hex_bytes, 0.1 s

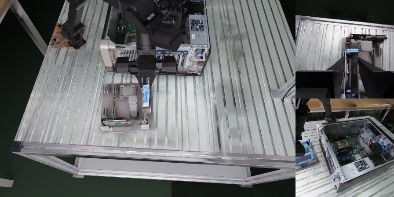R -7 568 346, 0 90 -43, -100 -2 -3, 20. Camera 749, 0 89 46, 100 0 0

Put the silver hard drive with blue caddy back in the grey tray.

7F97FA81B800800800FFF
